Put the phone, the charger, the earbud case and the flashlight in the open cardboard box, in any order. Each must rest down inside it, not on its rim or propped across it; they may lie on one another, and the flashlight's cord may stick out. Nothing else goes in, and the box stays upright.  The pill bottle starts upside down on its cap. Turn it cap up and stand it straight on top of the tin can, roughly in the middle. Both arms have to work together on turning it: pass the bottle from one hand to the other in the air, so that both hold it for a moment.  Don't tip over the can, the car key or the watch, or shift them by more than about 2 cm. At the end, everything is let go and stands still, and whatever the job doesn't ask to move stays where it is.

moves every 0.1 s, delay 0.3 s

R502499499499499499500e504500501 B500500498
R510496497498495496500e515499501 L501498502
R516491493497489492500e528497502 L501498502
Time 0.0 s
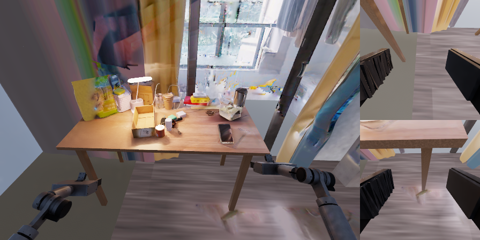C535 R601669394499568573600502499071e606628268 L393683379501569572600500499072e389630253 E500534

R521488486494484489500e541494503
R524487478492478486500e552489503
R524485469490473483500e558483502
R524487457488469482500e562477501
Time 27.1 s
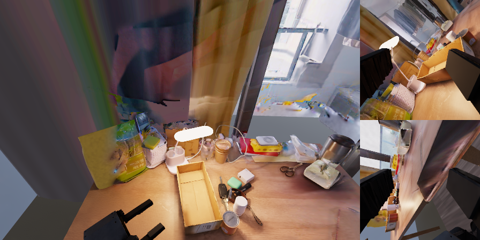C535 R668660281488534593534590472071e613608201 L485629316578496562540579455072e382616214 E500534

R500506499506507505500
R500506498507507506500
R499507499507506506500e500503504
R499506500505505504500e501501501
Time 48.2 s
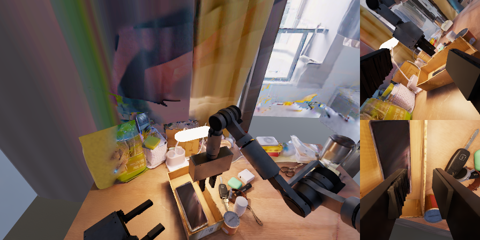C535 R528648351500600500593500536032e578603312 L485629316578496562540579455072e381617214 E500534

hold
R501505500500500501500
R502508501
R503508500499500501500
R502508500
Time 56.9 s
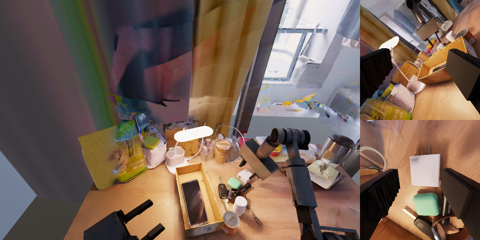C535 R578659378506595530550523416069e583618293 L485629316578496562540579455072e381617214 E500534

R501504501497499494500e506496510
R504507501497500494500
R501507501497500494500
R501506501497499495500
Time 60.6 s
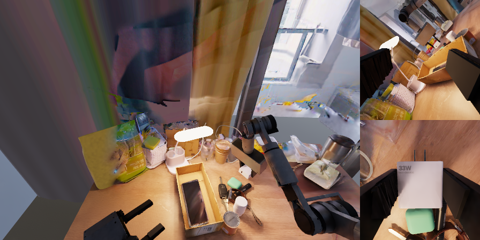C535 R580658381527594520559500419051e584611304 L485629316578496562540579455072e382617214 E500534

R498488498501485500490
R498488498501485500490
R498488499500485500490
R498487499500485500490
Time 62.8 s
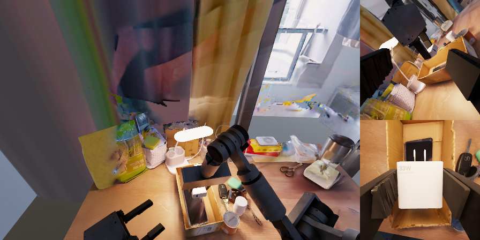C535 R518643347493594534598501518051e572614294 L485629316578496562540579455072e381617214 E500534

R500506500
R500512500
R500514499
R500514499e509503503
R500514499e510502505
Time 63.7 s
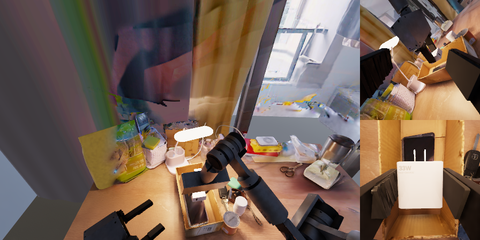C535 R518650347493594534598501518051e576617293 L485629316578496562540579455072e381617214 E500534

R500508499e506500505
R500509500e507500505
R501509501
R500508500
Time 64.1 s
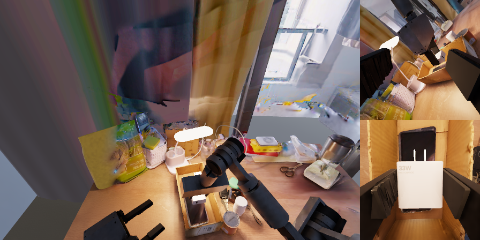C535 R518654347493594534598501518051e577618292 L485629316578496562540579455072e381617214 E500534

R500508499
R500507499
R500507500e505500504
R500506500e505499505
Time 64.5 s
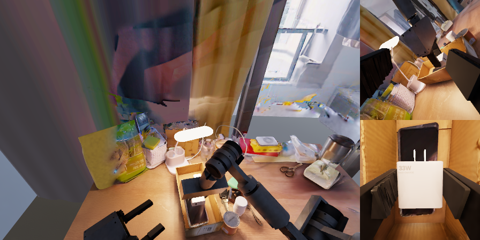C535 R518657347493594534598501518051e579618293 L485629316578496562540579455072e381617214 E500534

R501505500
R500505500
R500505500
R500505499
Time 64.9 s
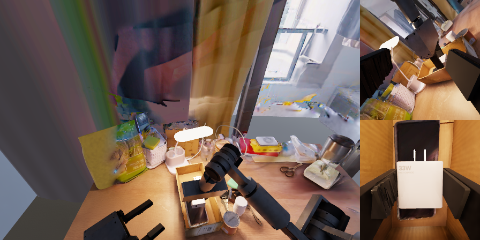C535 R518660347493594534598501518051e581619293 L485629316578496562540579455072e381617214 E500534

R500505499
R500505500
R500505500e504499505
R500505500e504499506
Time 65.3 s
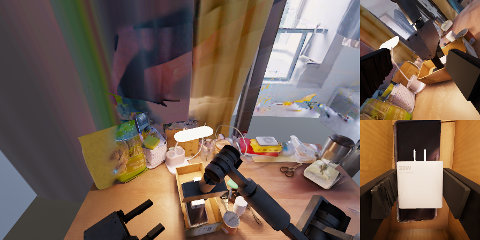C535 R518661347493594534598501518051e581619293 L485629316578496562540579455072e381617214 E500534

R501504501
R500504500
R500505499
R500504499
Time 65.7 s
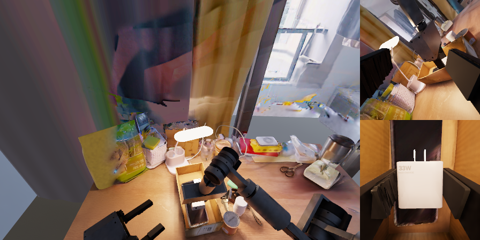C535 R518663347493594534598501518051e583619294 L485629316578496562540579455072e381617214 E500534

hold
hold
hold
hold
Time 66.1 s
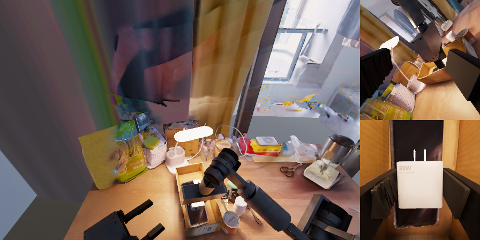C535 R518664347493594534598501518051e583619293 L485629316578496562540579455072e381617214 E500534

R500500500500500500514
R500500500500500500512
R500501500500500500507
hold
hold
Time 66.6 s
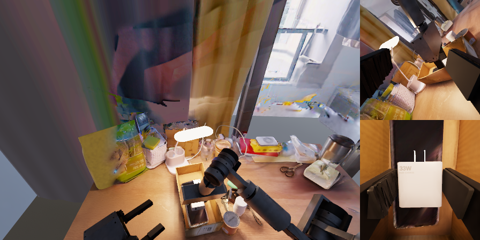C535 R518664347493594534598501518065e583619293 L485629316578496562540579455072e381617214 E500534

hold
R500494500
R499489500
R499487500
R500486500
R500486501
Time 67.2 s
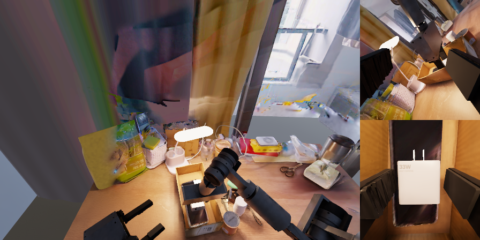C535 R518663347494594534598500518064e583619294 L485629316578496562540579455072e381617214 E500534

R499487501
R499487500
R499486500
R500486501
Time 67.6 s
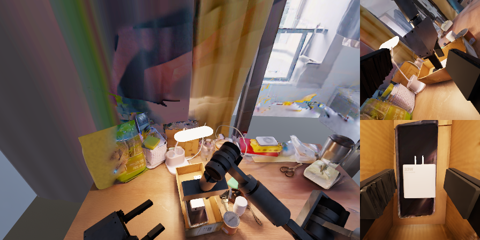C535 R518657347494594534598500518064e581617296 L485629316578496562540579455072e381617214 E500534

R500487501
R501487500
R501487501
R502487501
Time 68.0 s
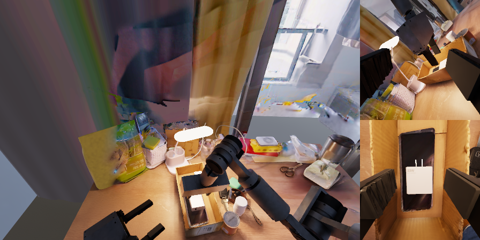C535 R519651347494594534598500517064e580615298 L485629316578496562540579455072e381617214 E500534

R503487501
R503487501
R503487501
R501492501
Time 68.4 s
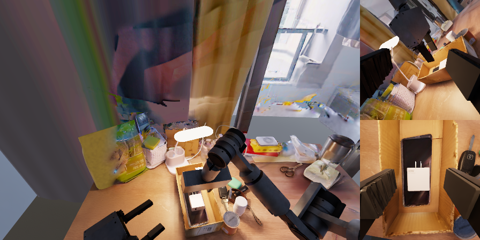C535 R519645347494594534598500517064e579614300 L485629316578496562540579455072e381617214 E500534

R500498501
hold
hold
R507503505498504500500e502500502
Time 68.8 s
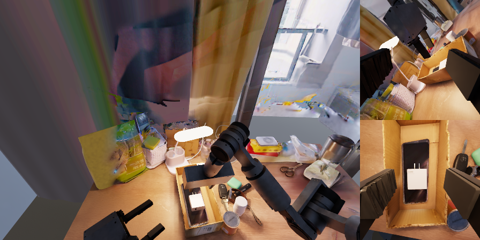C535 R520642348493594534598501518064e579612302 L485629316578496562540579455072e381617214 E500534

R529509518494517502500e510500505
R556515530489533504500e521500508
R577520535486545506500e530500509
R589522533486551506500e535499509
R592521525486551506500e537498508
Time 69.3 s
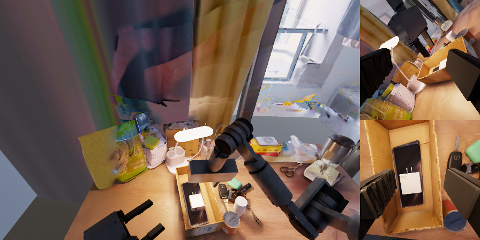C535 R532645355498596527600504492064e584612304 L485629316578496562540579455072e381617214 E500534

R584517517487546506500e535497507
R567512510490537504500e528496506
R540507504494522502500e518497503
R515503500497508501500e507499501
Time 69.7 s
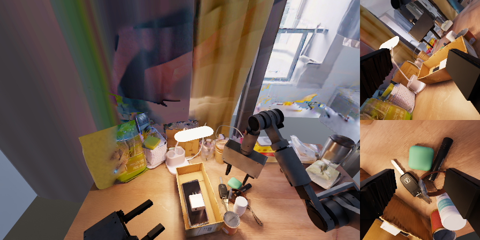C535 R569653366501600506567504426064e596611307 L485629316578496562540579455072e381617214 E500534

R503501500
hold
hold
hold
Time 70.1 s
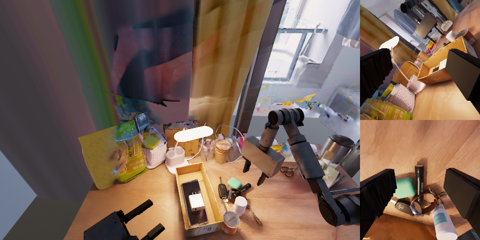C535 R579654367500600500551500414064e602610308 L485629316578496562540579455072e381617214 E500534

hold
R499506499500500500466
R499511499500500500466
R499513499500500500488
R499513499
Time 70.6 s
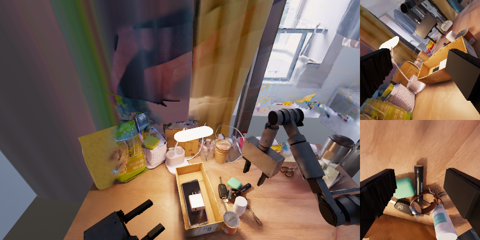C535 R579655367500600501551500414041e602611308 L485629316578496562540579455072e382617214 E500534

R499509499
R499508499
R500509499
R500509499
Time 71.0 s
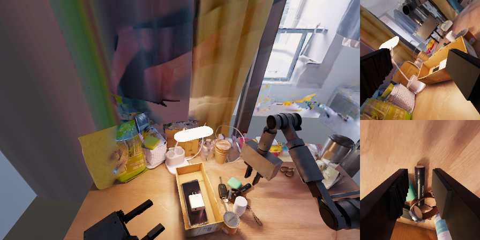C535 R579659367500600501551501414030e602612306 L485629316578496562540579455072e381617214 E500534

R500508500
R500508500
R500508499
R500507499
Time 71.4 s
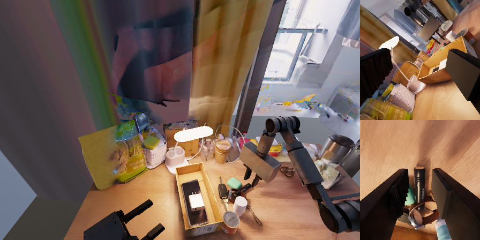C535 R579663367500600501551501414030e602613305 L485629316578496562540579455072e381617214 E500534

R500506499
R500506499
R500505500
R500505500
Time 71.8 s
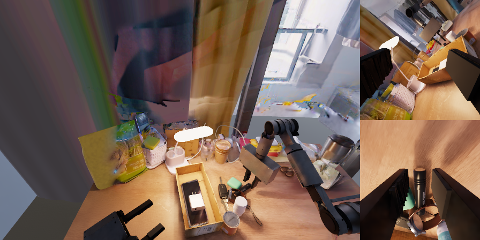C535 R579665367500600501551501414030e602613305 L485629316578496562540579455072e381617214 E500534

R500505499
R500505499
R500505500
R500505500
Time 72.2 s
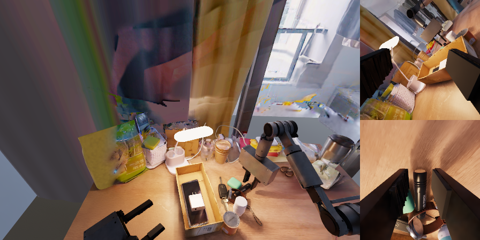C535 R579667367500600501551501414030e602614304 L485629316578496562540579455072e382617214 E500534

R500505499
R500505499
R500505500
R500505500
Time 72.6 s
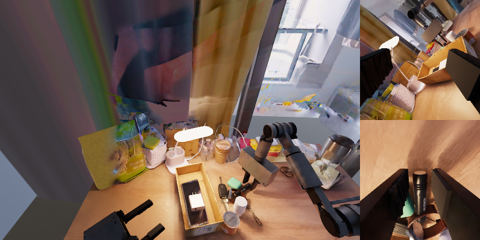C535 R579669367500600501551501414030e602614304 L485629316578496562540579455072e382617214 E500534

R500504499
hold
hold
hold
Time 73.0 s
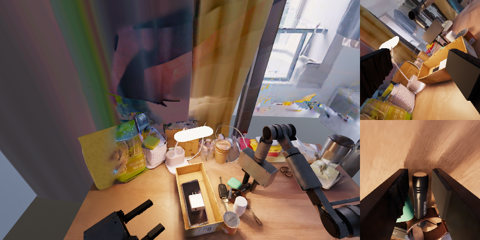C535 R578670367500600500551501414030e602614303 L485629316578496562540579455072e382617214 E500534

hold
R500500500500501500495
R500500500500501500495
R500501500500500500495
R500501500500500500495
R500501499500500500495
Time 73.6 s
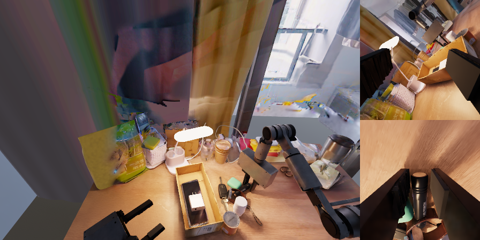C535 R578670367500600500551501414026e602615303 L485629316578496562540579455072e381617214 E500534

R500500500500500500495
R500500500500500500495
R500501500500500500495
R500501500500500500495
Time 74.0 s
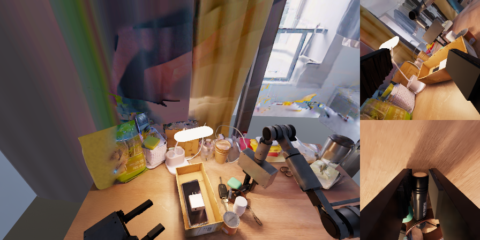C535 R579671367500600501551501414020e602615303 L485629316578496562540579455072e381617214 E500534

R505497501502500496507
R510493502504500492500
R510491502505500491500
R510491502505500491500
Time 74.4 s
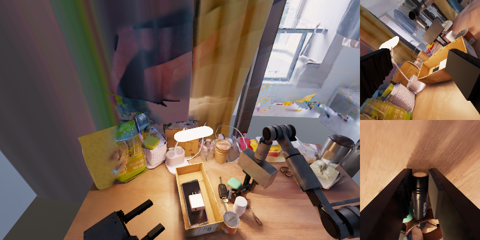C535 R579670367502600502551501414020e602615303 L485629316578496562540579455072e381617214 E500534

R510492503505500491500
R510492502505500491500
R508489501503500495500
R505488501
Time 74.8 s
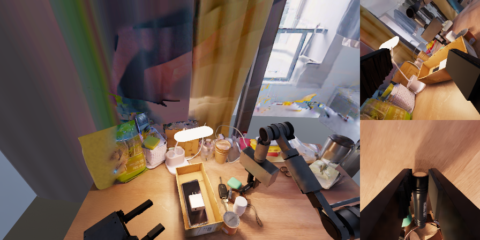C535 R584666368516598510550500414020e602615302 L485629316578496562540579455072e382617214 E500534

R502487501500500501500
R500487501499500503500
R500487501498499504500
R500486501498500503500
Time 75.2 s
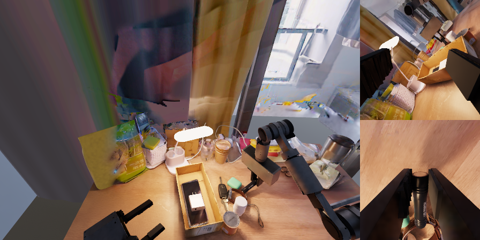C535 R586661368520597512550500413020e603615303 L485629316578496562540579455072e382617214 E500534

R500486501498500503500
R500486501498500504500
R500487501498500504500
R500487501498500503500
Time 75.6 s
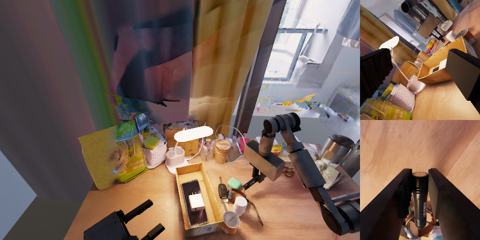C535 R586655368515599508551500414020e603613306 L485629316578496562540579455072e382617214 E500534

R500486501498500503500
R500486501498500504500
R500487500499500504500
R500487500499500503500
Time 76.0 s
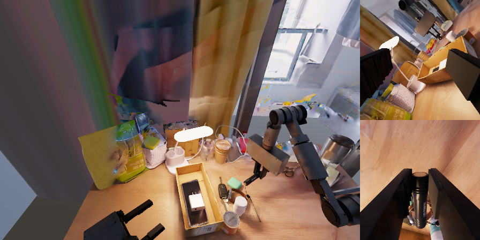C535 R586649368510599505551500414020e604610309 L485629316578496562540579455072e382617214 E500534

R500487501498500503500
R500486501498500504500
R500486501498500504500
R500486501498500503500
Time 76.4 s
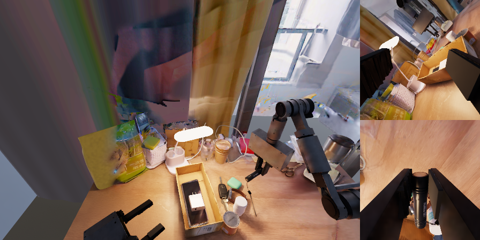C535 R586644368505600503550500414020e605607312 L485629316578496562540579455072e382617214 E500534

R500492501
hold
hold
hold
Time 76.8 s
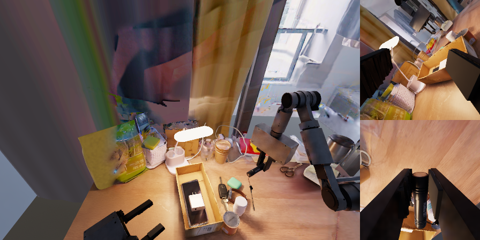C535 R586638368500600500550500414020e605604314 L485629316578496562540579455072e382617214 E500534

hold
R496502498e498502499
R485505493499503500500e491504497
R471508487499505500500e482507494
R457510480499507499500e473510491
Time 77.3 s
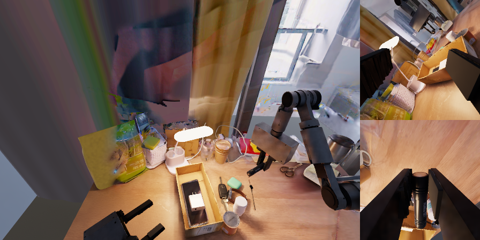C535 R586638368500600500550500414020e603605314 L485629316578496562540579455072e382617214 E500534

R448510474499508499500e467511488
R442509468499509499500e464511485
R439507464500510500500e462510482
R440504462500509500500e462509479
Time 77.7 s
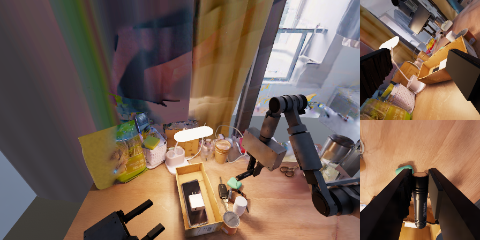C535 R572641362501600499542499409020e596607311 L485629316578496562540579455072e381617214 E500534

R443501461500508500500e464507479
R449499462501508501500e468505479
R458498466501507501500e474504480
R469498474501505501500e480503485
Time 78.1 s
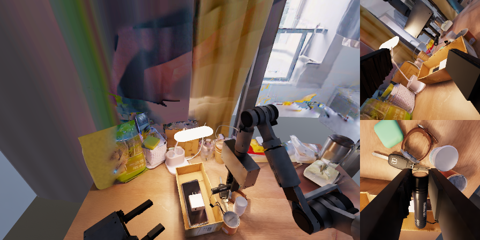C535 R545644345501600499526498403020e580611303 L485629316578496562540579455072e381617214 E500534

R482498484501503501500e489502491
R493499494e496501496
R498501499
R500501499
